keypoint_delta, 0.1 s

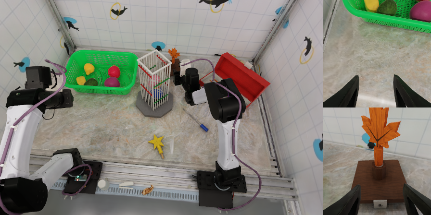R 109 742 693, -27 25 93, 96 0 28, 50. L -371 630 418, -7 83 56, 99 0 13, 40. Camera 829, 2 85 52, 100 -2 0

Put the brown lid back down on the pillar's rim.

R491516531494513493502513498 L500500500496500499504500501
